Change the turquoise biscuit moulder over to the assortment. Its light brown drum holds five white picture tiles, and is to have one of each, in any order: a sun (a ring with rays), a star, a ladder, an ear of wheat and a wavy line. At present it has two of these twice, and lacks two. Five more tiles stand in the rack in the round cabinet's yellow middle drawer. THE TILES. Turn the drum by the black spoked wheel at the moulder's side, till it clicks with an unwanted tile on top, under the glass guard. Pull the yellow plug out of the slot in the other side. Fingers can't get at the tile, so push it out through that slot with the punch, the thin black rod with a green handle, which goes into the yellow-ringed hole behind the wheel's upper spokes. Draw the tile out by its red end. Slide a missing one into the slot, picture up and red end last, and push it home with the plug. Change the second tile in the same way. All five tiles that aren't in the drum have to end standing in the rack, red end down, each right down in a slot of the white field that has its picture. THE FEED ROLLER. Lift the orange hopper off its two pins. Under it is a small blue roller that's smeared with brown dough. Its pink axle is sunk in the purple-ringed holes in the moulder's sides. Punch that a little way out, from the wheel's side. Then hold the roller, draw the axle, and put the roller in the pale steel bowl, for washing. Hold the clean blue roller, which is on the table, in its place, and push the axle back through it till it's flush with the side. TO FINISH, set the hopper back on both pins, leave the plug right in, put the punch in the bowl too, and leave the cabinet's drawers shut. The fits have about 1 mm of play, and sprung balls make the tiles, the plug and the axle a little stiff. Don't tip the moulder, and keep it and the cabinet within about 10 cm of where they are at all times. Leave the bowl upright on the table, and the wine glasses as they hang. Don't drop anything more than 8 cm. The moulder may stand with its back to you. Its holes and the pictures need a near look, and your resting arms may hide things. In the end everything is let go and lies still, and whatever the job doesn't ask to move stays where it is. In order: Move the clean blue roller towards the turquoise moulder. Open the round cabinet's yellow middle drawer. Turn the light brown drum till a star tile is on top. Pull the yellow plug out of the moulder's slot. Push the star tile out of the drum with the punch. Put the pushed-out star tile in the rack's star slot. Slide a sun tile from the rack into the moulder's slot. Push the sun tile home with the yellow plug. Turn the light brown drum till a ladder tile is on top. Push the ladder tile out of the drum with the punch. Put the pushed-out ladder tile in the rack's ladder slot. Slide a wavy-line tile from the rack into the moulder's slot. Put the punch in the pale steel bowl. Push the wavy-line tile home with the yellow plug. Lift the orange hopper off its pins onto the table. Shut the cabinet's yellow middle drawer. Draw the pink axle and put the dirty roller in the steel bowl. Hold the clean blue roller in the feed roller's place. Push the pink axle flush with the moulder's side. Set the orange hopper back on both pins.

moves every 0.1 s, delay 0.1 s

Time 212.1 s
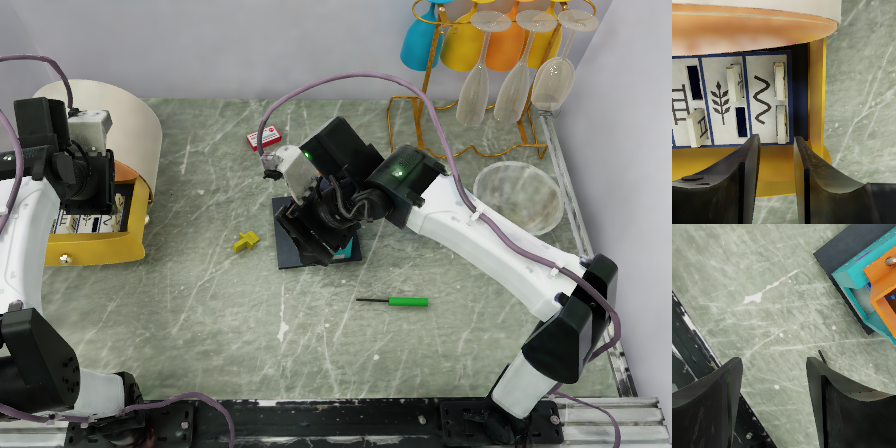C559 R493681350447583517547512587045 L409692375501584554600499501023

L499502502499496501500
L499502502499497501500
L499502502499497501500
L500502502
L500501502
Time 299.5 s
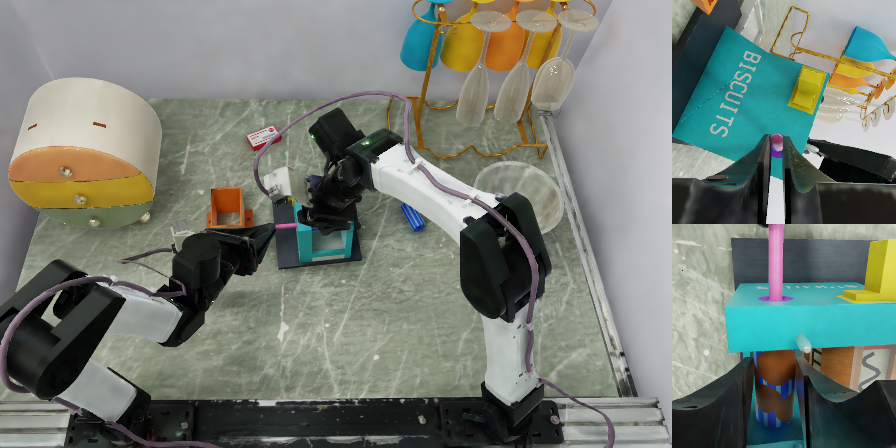C559 R497712379451587503485489598028 L474711378533530589496406534007

L486501496500500499493
L488501496
L491501496
L496501497
R499499503 L497501497
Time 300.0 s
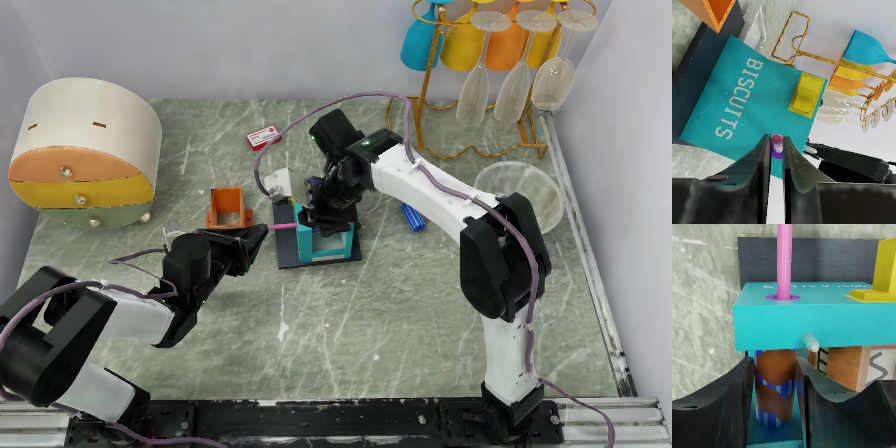C559 R497712377452588501485491598028 L471711378533531589496406534007

R499499503 L497501497
R499499503 L497501497
R499499503 L497501498
R499499503 L498500498
R499499503
R499500503
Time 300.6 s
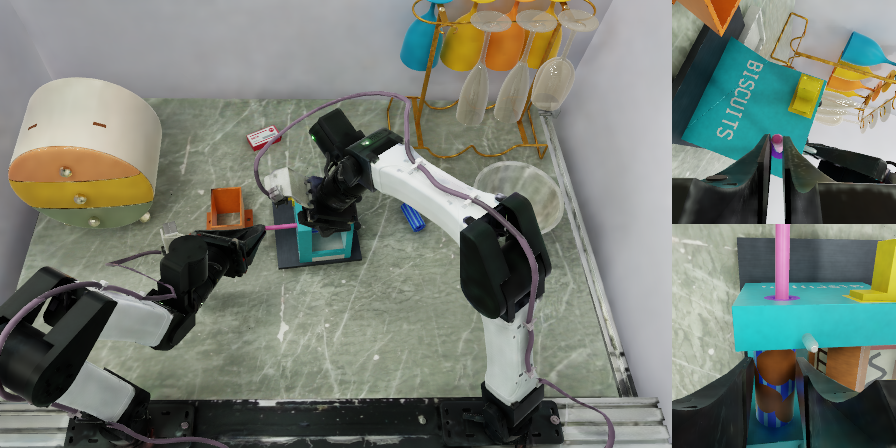C559 R497712378452587501485490598028 L469711377532530590495406533007

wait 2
R500497501
R501494499
R501493499
R502491499
R502488498
R502487498
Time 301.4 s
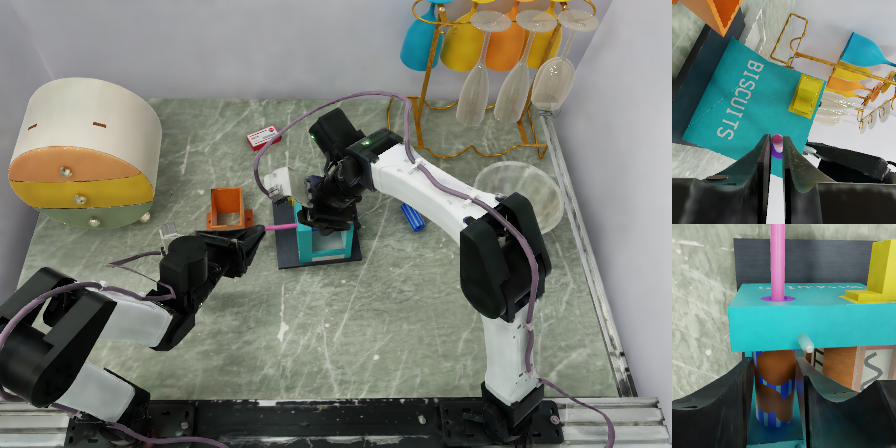C559 R497712378451587502485489598028 L469711377532530590495406534007

R502485497
R502484496
R503484496
R503484495
R503483495
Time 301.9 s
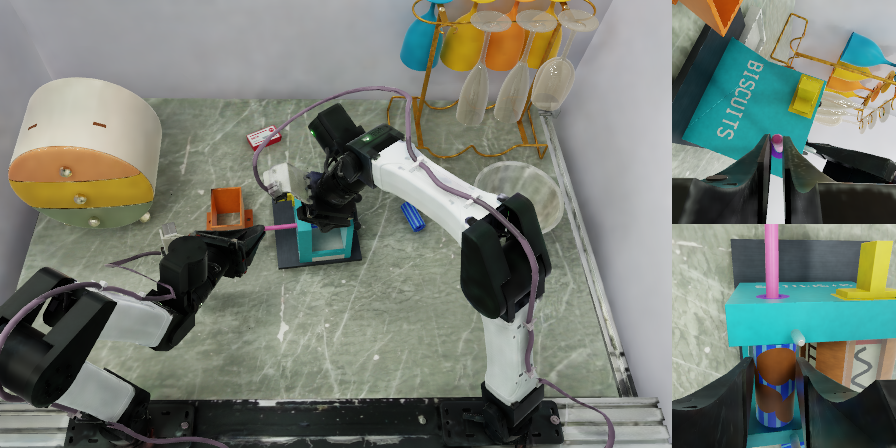C559 R496710379452587503486489598028 L469711377532530590495406534007

R503484494
R503483494
R503482494
R503483494
R503483494
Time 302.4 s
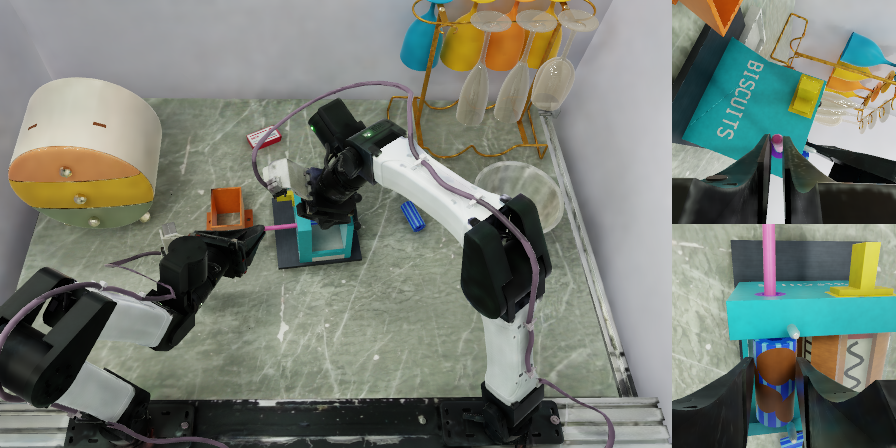C559 R496707379452587503486489598028 L469711377532530590495406534007

R503483494
R503484493
R503486493
R503490493
R503491493
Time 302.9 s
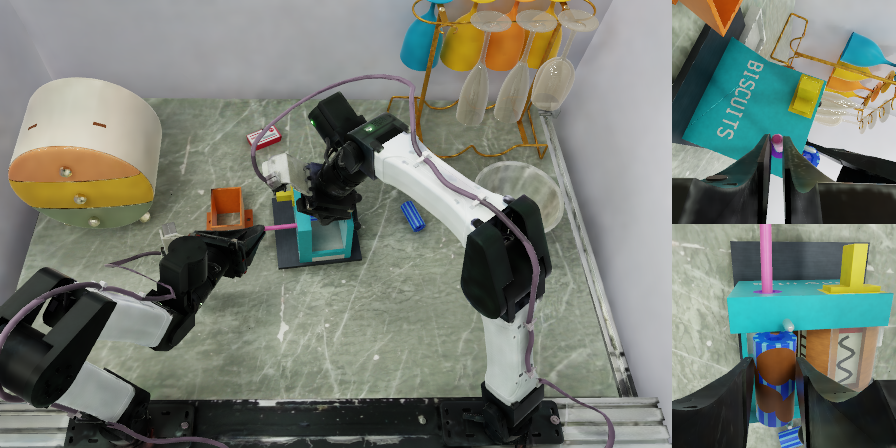C559 R496704379452587504486488598028 L469711377532530590495406534007

R502491494
R502491494
R502491494
R502494495
R501497496
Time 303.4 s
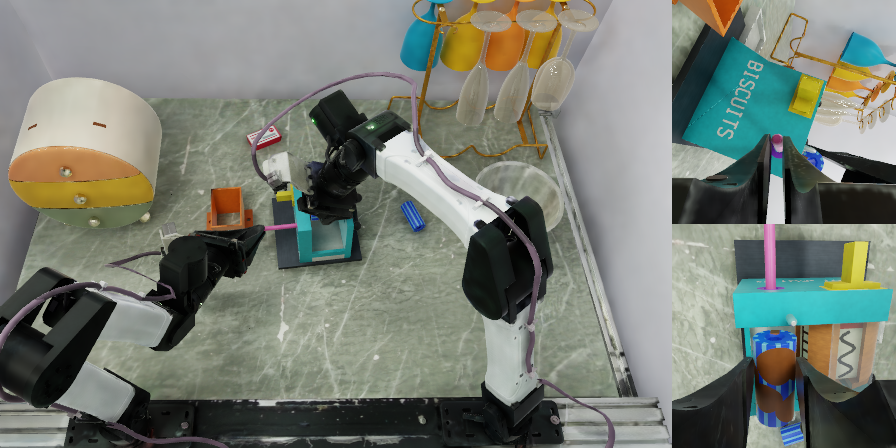C559 R497702378452588503486489598028 L469711377532530590495406534007

hold
R498503499
R498503500
R498503500
R498503500
R498503500
R498503500
R498502500
R498502500
R498502500
R498502501
R499502501
R499502501
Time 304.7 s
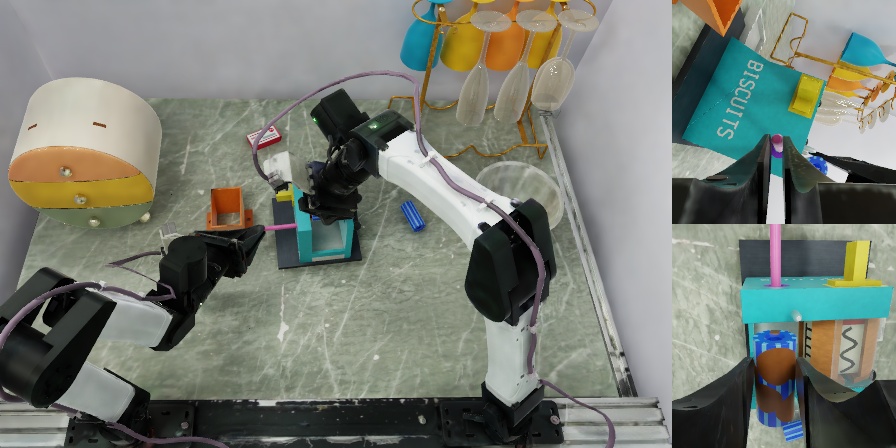C559 R497701377451587503486489598028 L469711377532530590495406534007

R500504501
R500504501
R500504501
R500503501
R500503501
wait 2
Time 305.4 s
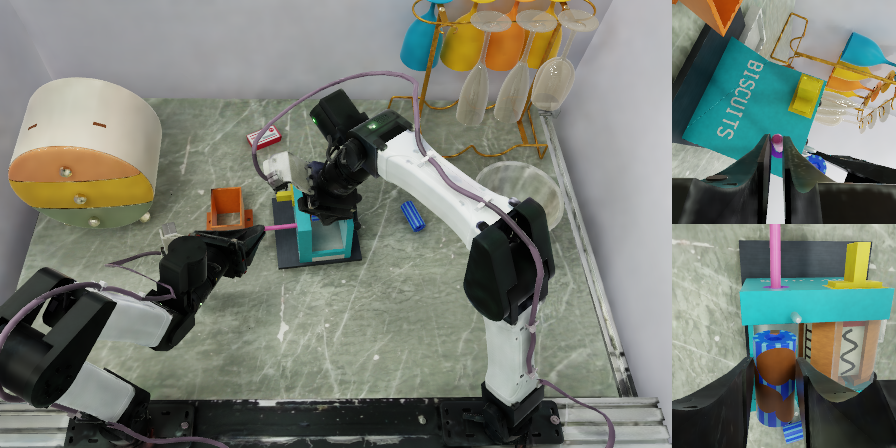C559 R497702377452588503486489598028 L469711377532530590495406534007

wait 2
R500490501504500503490
R499479501507500506490
R514473501508501505490
R530467499508502503490
R556467499505504498490
R575471502502506494490
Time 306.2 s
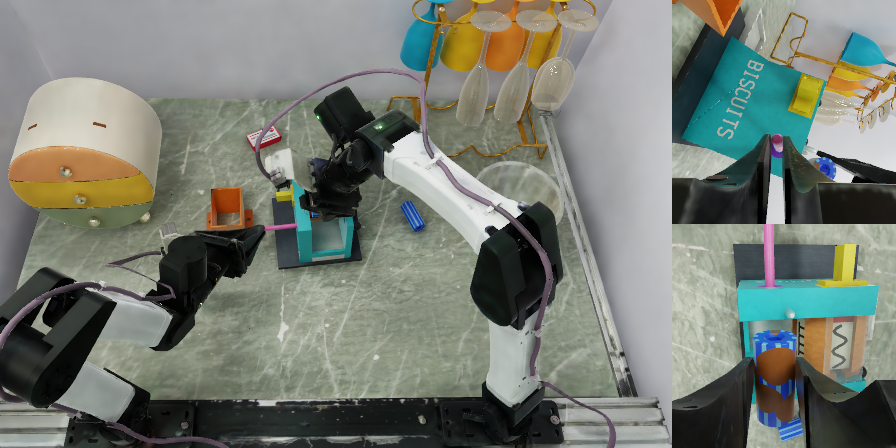C559 R498697378449585507487484598028 L469711377532530590495406534007

R590480503498507490490
R594487502495507488490
R592491502495506488490
R589489503497505490490
R587495505498504490490
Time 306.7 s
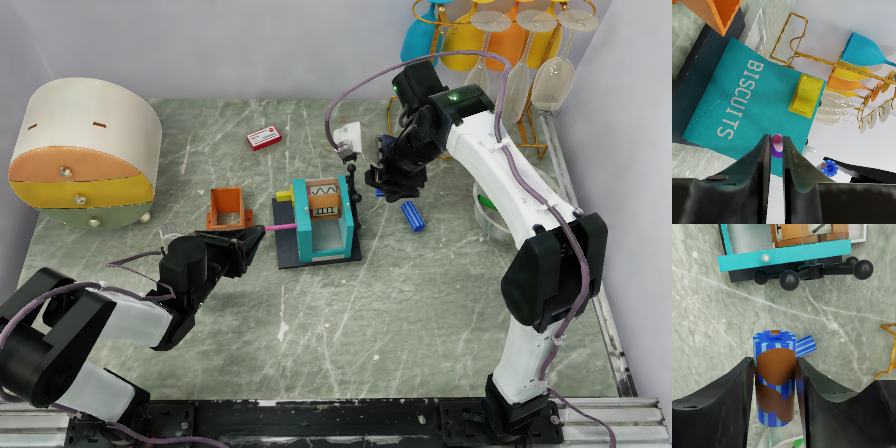C559 R528691384456589511499487599028 L469711377532530590495406534007

R587502505497504491490
R585512503495504491490
R584521503494504491490
R582532503491504492490
R580538502489504493490
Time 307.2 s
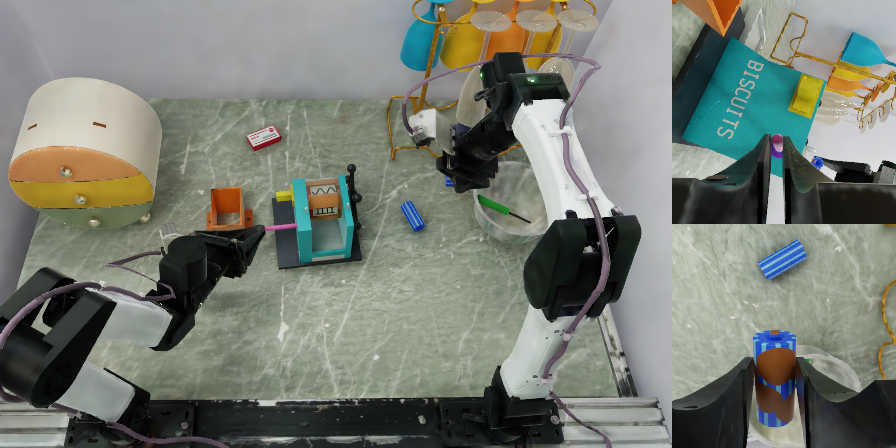C559 R559692390462591514510489599028 L469711377532530590495406534007

R574538500488503494490
R567533499489503495490
R552522496492502496490
R540515494493501497490
R524507490494499497490
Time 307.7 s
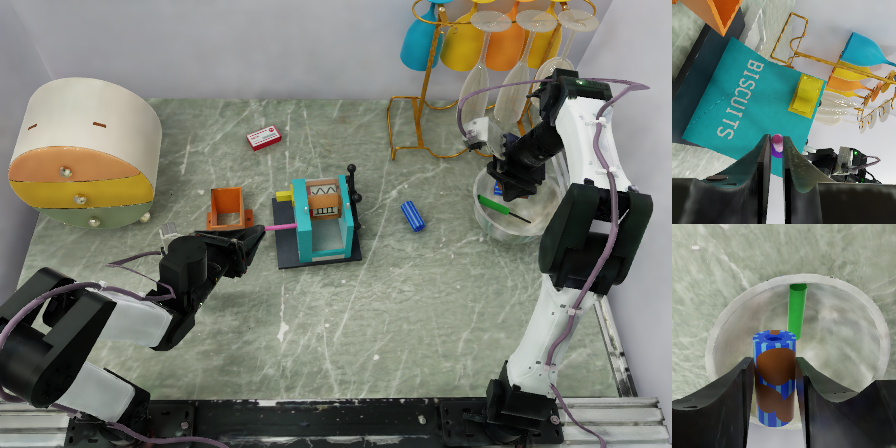C559 R584706394466594509520498598028 L469711377532530590495406534007

R515503489495498497490
R508501487495497497490
R506501486495498498490
R506501486495498498490
R506501487495499498490
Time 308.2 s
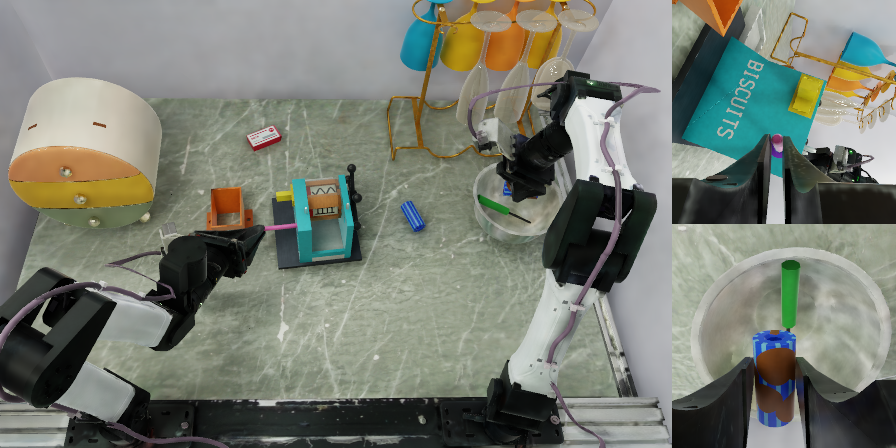C559 R588707395466594509520498598028 L469711377532530590495406534007

R504501488495499498490
R504501490496499499490
R503500494
R502500497
hold
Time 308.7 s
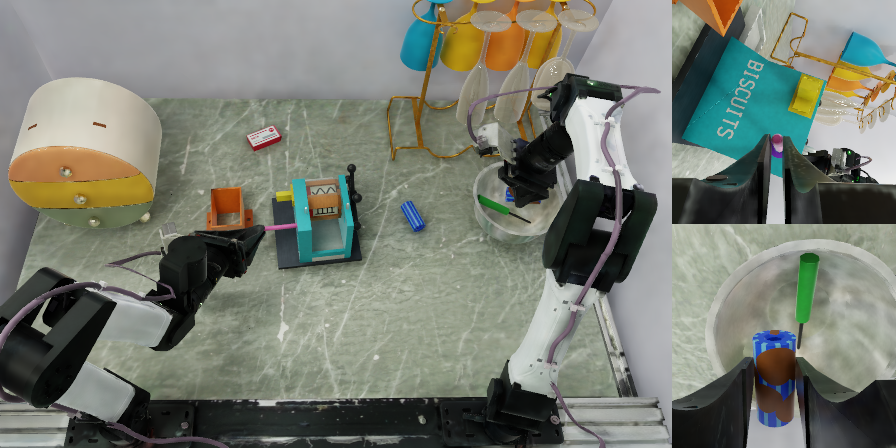C559 R589707392468595504518502598028 L469711377532530590495406534007

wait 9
R501506504502500499490
R502513507504500499490
R502526508504500499490
R502538505503501499490
R501544502
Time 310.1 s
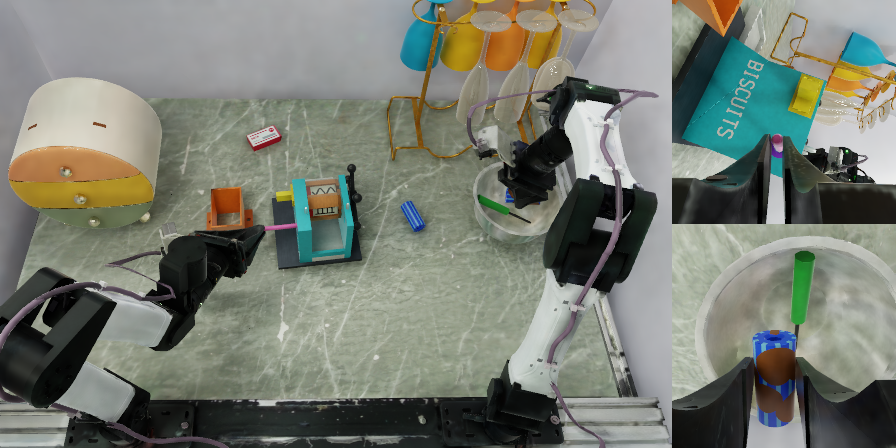C559 R589711393468595505518500598028 L469711377532530590495406534007

R501546502502501499490
R501540500501500500490
R500534498500500500490
R500524498
R499517497
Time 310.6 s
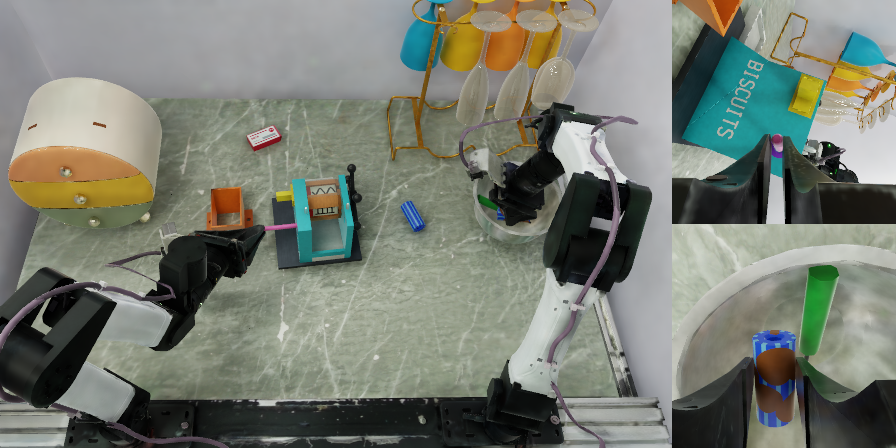C559 R589724392468595505518501598028 L469711377532530590495406534007

R499510497
R499508496
R499508495
R499506495
R499503497
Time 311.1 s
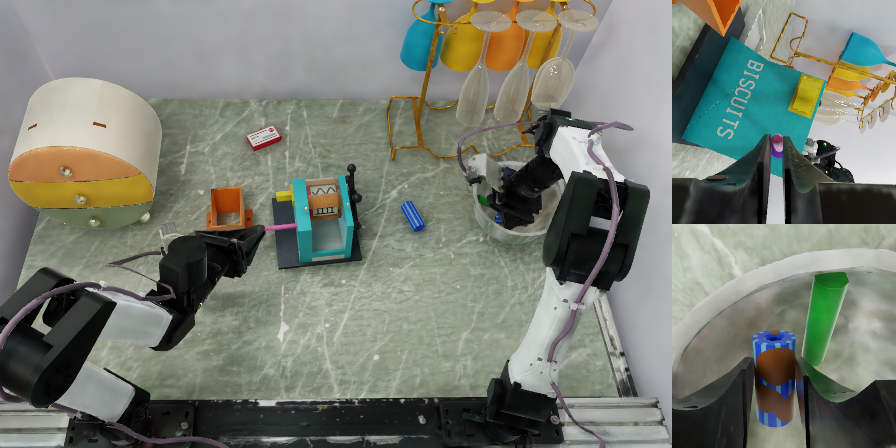C559 R589727392468595505518501598028 L469711377532530590495406534007

hold
hold
hold
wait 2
R500499500500500500514
R500499500500500500514
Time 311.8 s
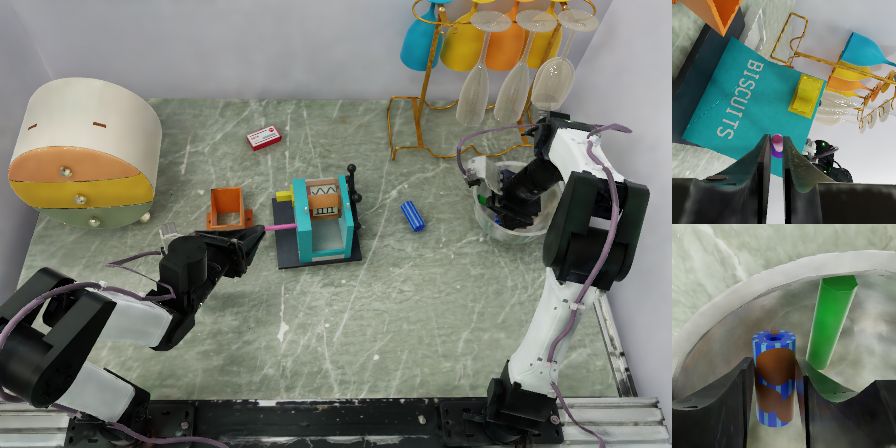C559 R589728391468595504518502598028 L469711377532530590495406534007

R500499500500500500513
hold
hold
hold
hold
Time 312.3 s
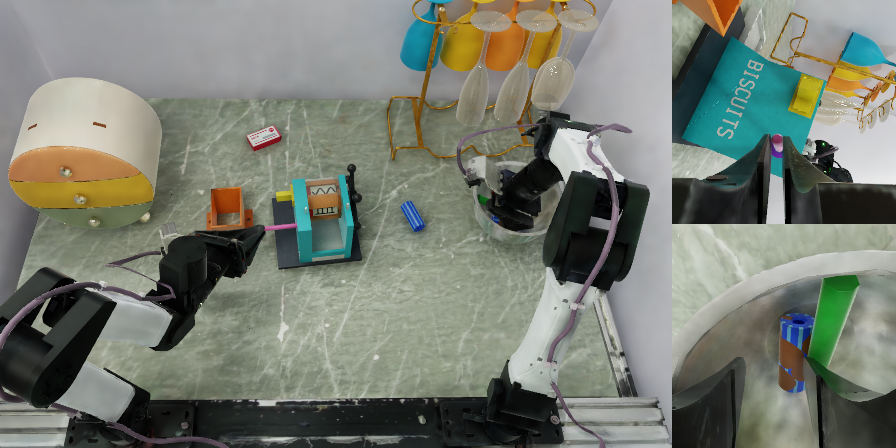C559 R589728391468595504518502598041 L469711377532530590495406534007

R499487495498500500500
R498474490496500501500
R498456491496501501500
R499440496
R496438501500509498500
R490443500499516497500
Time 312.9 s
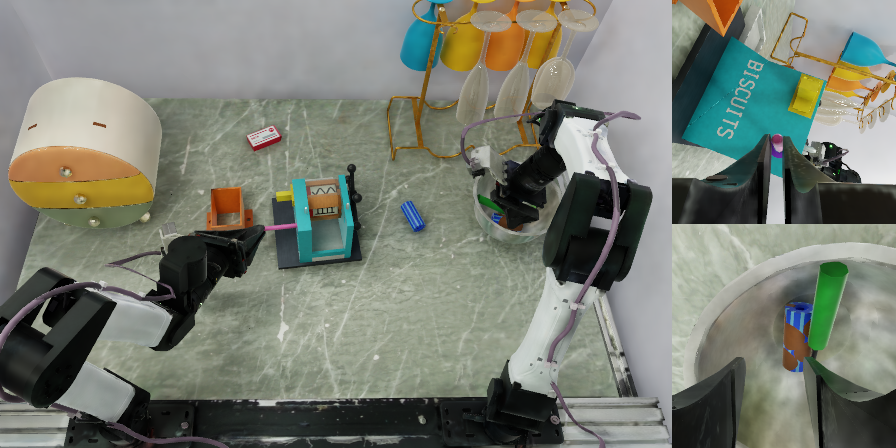C559 R589719391467595502518504598041 L469711377532530590495406534007

R473446499499527495500
R457444502499535493500
R446445508503536494500
R444447512506535495500
R452463516509534498500
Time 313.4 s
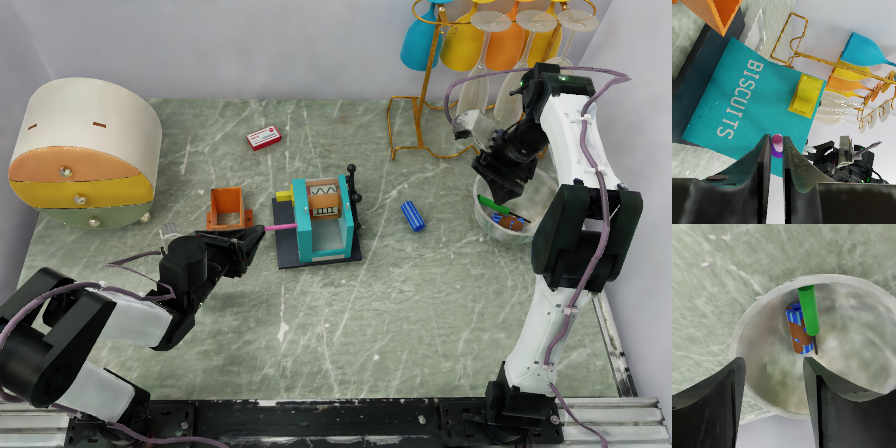C559 R577703394475596509543503590041 L469711377532530590495406534007

R459477521512533499500
R461495526515534502512
R460507530517534504512
R457522529519538509509
R453529533521542513500
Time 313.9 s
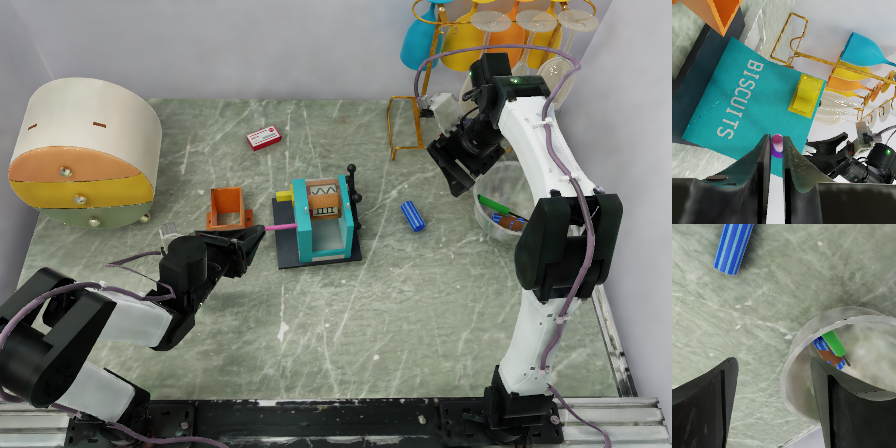C559 R561703397481596522571498571052 L469711377532530590495406534007

R454534529521540515500
R455531528520536516500
R467526522517526511500
R480521515512517506500
R489505516511510504500
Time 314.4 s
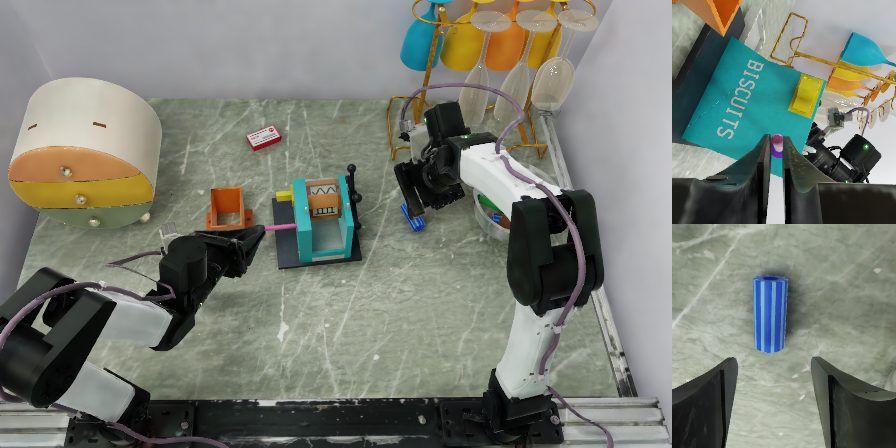C559 R547724396483593534591502541052 L469711377532530590495406534007

R493496517510506502500
R494491517509504502500
R494491515508503501500
R495491512507503501500
R495492511507503501500
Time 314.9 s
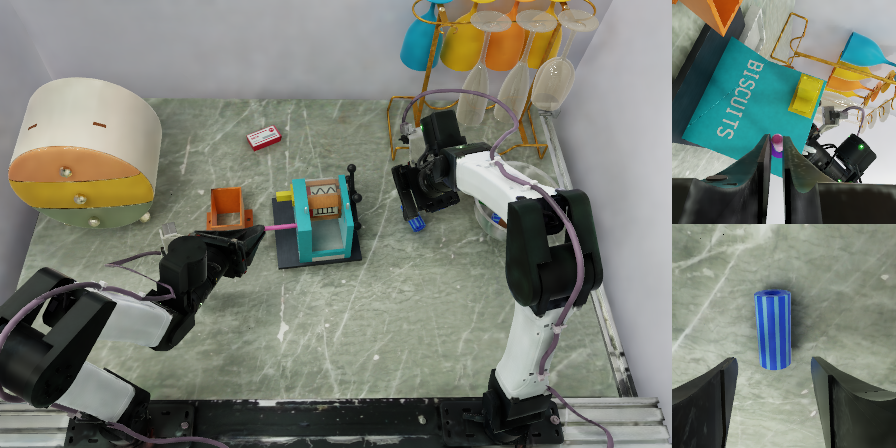C559 R546726398483591538593502536052 L469711377532530590495406534007

R495492510506502500500
R496494506505501500500
R498495503
R500496501
R501496500
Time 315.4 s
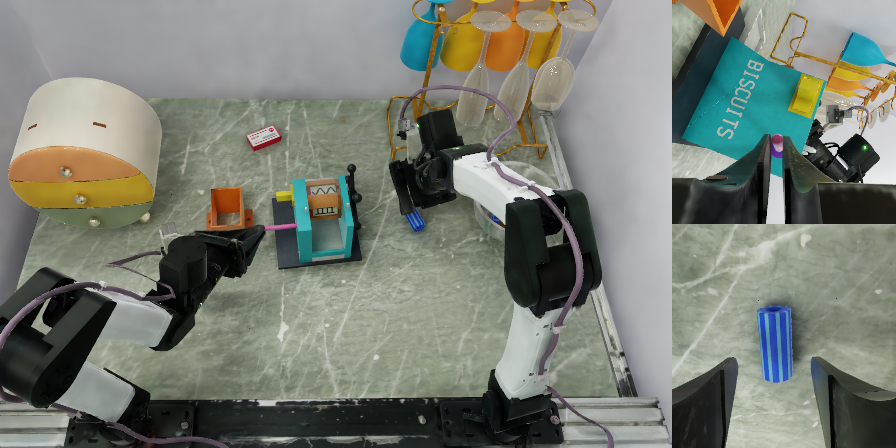C559 R545726400484589543594500535052 L469711377532530590495406534007

R501497500
R501498499
hold
hold
hold
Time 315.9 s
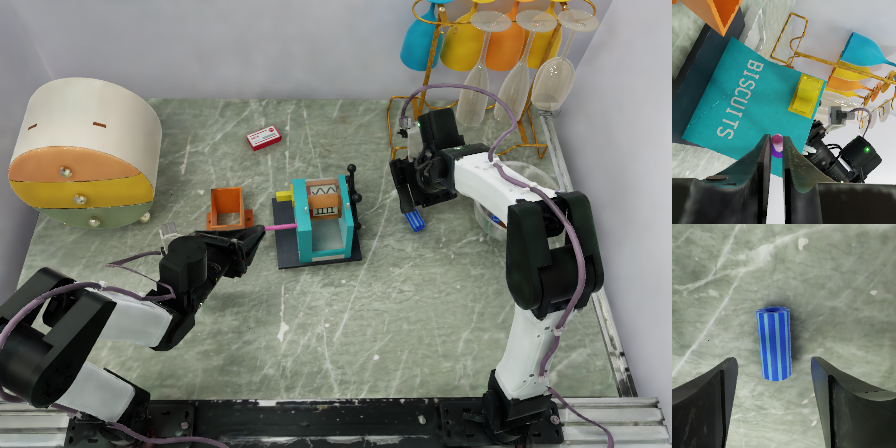C559 R545724400484588544594500534052 L469711377532530590495406534007

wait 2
R499509503499498500500
R496518507500495500500
R496524507500495500500
R497531507500496500500
R498537502497496500500
R499538499496497500500
R499529500497497500500
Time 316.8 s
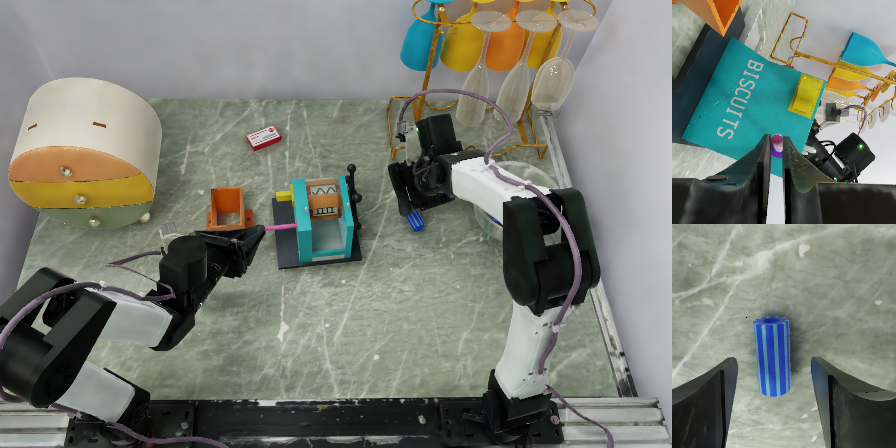C559 R545729402484588545593499536052 L469711377532530590495406534007

R498521501498497500500
R498515502498497500500
R498514502498497500500
R498514501498497500500
R498514501498497500500
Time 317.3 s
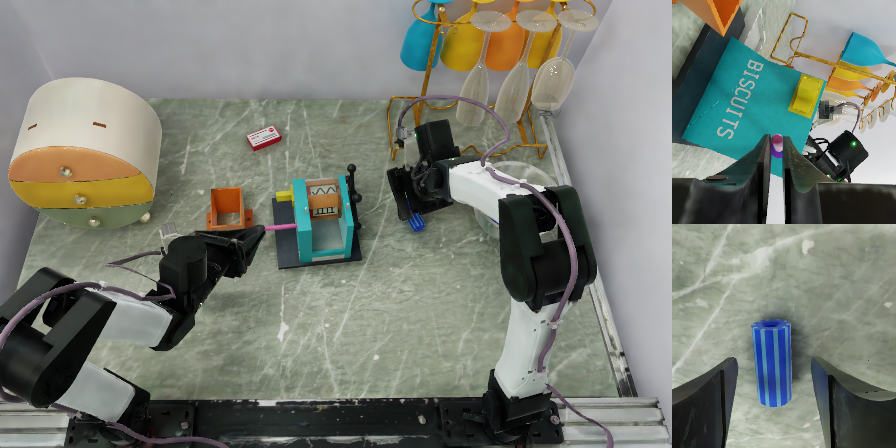C559 R545732401484588545593499536052 L469711377532530590495406534007

R499513501498498500500
R499509500
R500502501
R500498502
R500497502
